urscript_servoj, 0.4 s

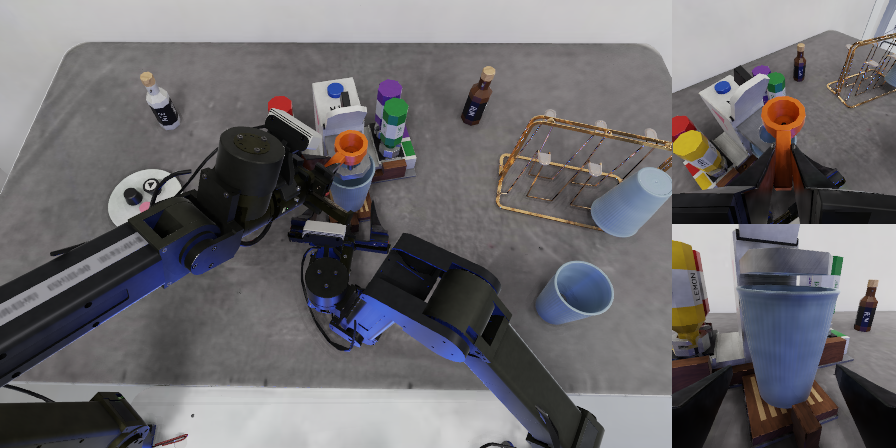R joints 57 139 59 82 66 -3, 384 -4 53, 99 -16 -3, -16 -99 2, 90. L joints -41 80 62 -10 -3 -1, 341 20 234, 69 -53 -50, -61 -79 0, 14. Camera -1 -3 726, 46 2 -89, 2 -100 -1
servoj([0.9875, 2.4227, 1.0263, 1.4366, 1.1577, -0.0464]) # right
rq_move(13) # right
servoj([-0.7227, 1.3996, 1.0833, -0.1727, -0.0605, -0.0168]) # left
rq_move(217) # left

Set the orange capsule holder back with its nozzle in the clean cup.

servoj([1.0169, 2.0150, 0.6728, 1.1936, 1.0710, 0.1212]) # right
rq_move(12) # right
rq_move(255) # left
